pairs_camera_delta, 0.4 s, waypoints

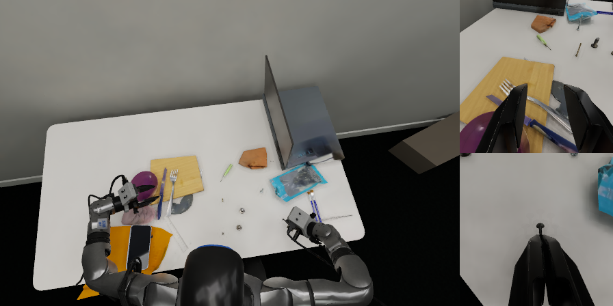R 207 243 949, -54 -2 84, 54 -77 33, 1. L -254 132 899, 82 -24 51, 45 83 -33, 34. Camera 1020, 1 -38 -93

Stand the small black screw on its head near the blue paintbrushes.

R: position x=+42 y=+4 z=-7 rotation rx=-19.6 ry=+26.8 rz=-17.2 grip=-1 | L: position x=+0 y=+0 z=+0 grip=+1
